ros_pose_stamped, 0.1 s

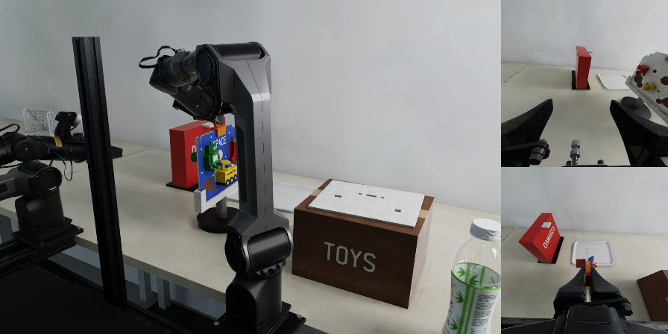R 305 11 280, 83 8 -55, 10 -99 0, 7. L 178 289 185, 96 -6 -26, -4 -100 7, 100. Camera -507 -614 491, 79 52 -31, 55 -84 0
right_pose: {position: {x: 0.3050, y: 0.0106, z: 0.2798}, orientation: {x: -0.879, y: -0.046, z: -0.474, w: 0.023}}
right_gripper: {position: 0.0067}
left_pose: {position: {x: 0.1777, y: 0.2892, z: 0.1848}, orientation: {x: 0.793, y: 0.005, z: 0.607, w: 0.043}}
left_gripper: {position: 0.0998}

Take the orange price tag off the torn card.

right_pose: {position: {x: 0.3048, y: 0.0057, z: 0.2806}, orientation: {x: -0.880, y: -0.034, z: -0.474, w: 0.015}}
right_gripper: {position: 0.0000}
